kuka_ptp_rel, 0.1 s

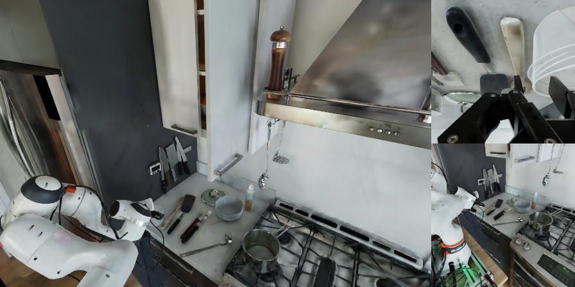R joints -58 -53 109 -152 -22 205 84, 400 358 83, 69 14 -72, -21 98 -1, 37. Camera -64 -490 988, 67 60 -44, 66 -75 0

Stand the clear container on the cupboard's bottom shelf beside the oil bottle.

PTP_REL {A1 0.06, A2 0.00, A3 -0.07, A4 -0.04, A5 -0.12, A6 0.00, A7 0.00}
GRIP(38.4)
